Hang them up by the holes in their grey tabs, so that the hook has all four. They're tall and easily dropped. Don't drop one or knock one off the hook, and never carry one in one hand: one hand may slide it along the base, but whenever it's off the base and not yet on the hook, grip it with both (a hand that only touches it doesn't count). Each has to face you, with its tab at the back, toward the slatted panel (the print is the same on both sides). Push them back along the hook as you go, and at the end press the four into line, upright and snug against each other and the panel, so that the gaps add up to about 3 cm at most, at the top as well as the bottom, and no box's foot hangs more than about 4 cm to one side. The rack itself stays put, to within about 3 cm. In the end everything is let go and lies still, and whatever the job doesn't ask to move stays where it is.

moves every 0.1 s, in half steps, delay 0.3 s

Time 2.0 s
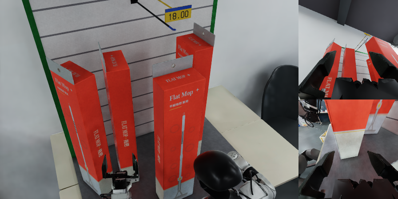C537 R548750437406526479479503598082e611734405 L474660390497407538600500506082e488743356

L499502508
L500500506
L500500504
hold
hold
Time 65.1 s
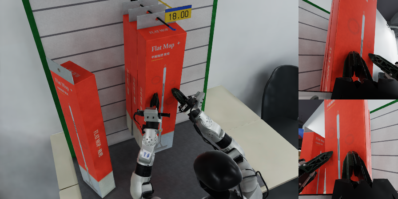C537 R520648462436436542556499583000e584707429 L505648456514438577599501483000e488711392

R519512462495504496500 L513506456496494499500
R546524449492496493500 L508514426492504499500
R562526432493484491500 L502518404490514503500
R576530444492480488500 L481526402488520504500
R574534454490474487500 L473530412486524503500
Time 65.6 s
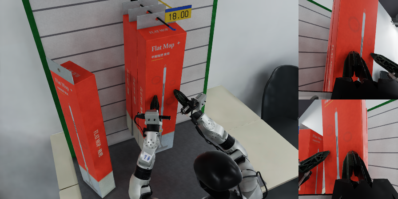C537 R524651461436440548560500580000e588708428 L505651453511442581599500487000e486713389

R549518470494480493500e552516473 L483514441493518501500
R522498478500486500500e517510490 L496498468500510500500
R501492487501492503500 L504494491
hold
hold
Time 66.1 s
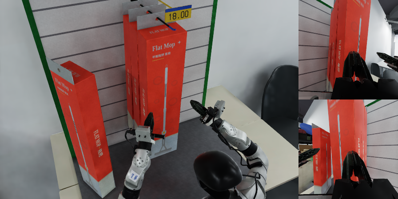C537 R538658453427448544551501586000e606711422 L501657436521450584597500476000e477716376

hold
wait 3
R507510499501496498540 L489520496496496499540
R513516494501492498540 L479540494490490498540
R533526487502482501540 L459580484480482496540
R547530480503474503540 L447604477474476496540
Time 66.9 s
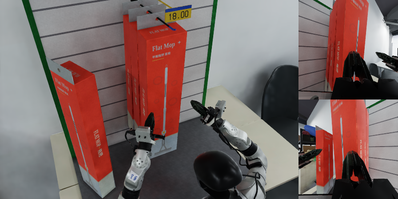C537 R538657452426448542549501587005e606712422 L501657436522450584597500475005e477717375

R556530473504472506539 L437620475471470497538
R559524470506470507525 L435614474473468498523
R558526467506472507509 L431614474472464500507
R556530468504472506500 L428616476471462501500
R552534467504472506500 L431618473471462501500
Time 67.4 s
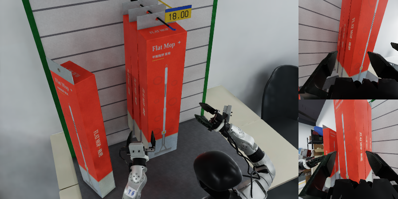C537 R546666450420449531535502594077e613718415 L489680434505468595599492492077e477727361

R549538468504472506500 L435622470470460499500
R547540469504474506500 L433624469470460501500
R544540470502474505500 L432624471468462500500
R533530477503480503500 L429628478466464499500
R524520484501486503500 L424632485464464499500
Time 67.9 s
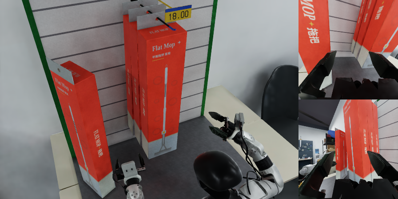C537 R558676444417446514514503599081e618724407 L474710428477494597597490522081e483737347

R511510489500492500500 L425630489465466497500
R504506495 L426626492465470497500
L444596495473478498500
L460566497481486499500
L482532497491492501500
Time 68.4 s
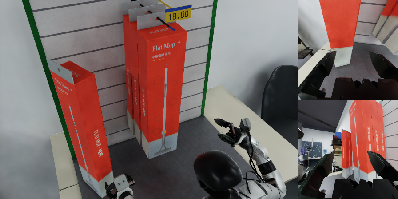C537 R563681440417444504503502600081e619727402 L458738424453519586587496549081e489741342

L494512500
hold
L502496501
L502494501
L502494501
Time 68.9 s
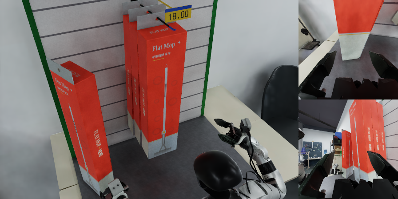C537 R564681440417444504503503600081e619727402 L451750424445529579582500557081e489743345

L502496501
L504496501
hold
hold
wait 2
L491500505
